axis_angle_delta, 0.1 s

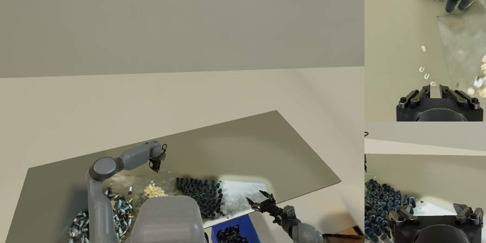R 290 -458 238, 75 31 -58, 37 -93 -1, 89. L 561 102 25, -1 0 -100, -95 32 1, 21. Camera -46 -69 1236, 67 -2 -75, -4 -100 -1

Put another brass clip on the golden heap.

left position: 0.1 -0.2 -0.8; rotation: -0.02 -0.97 -0.23 0.1; gripper: 2.2
